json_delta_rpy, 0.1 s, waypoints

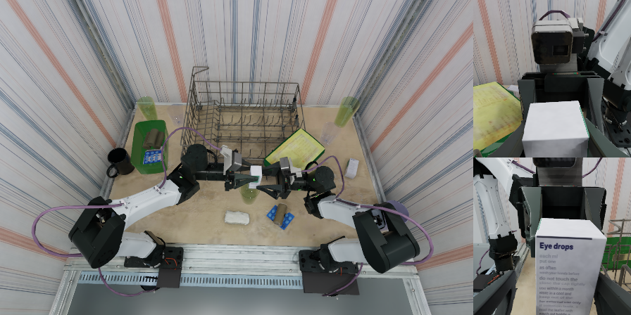R 197 -52 255, -1 99 11, 100 2 -2, 56. L 205 -34 281, 1 -100 -6, -100 -1 2, 36. Camera -165 10 952, 54 1 -84, 2 -100 0

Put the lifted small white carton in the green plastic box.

{"right": {"position": {"x": 0.3, "y": -39.6, "z": -1.2}, "rotation": {"roll": -4.6, "pitch": 0.7, "yaw": -1.0}}, "left": {"position": {"x": -1.7, "y": 43.6, "z": 1.7}, "rotation": {"roll": -0.3, "pitch": -0.5, "yaw": 0.5}, "grip": 0.37}}
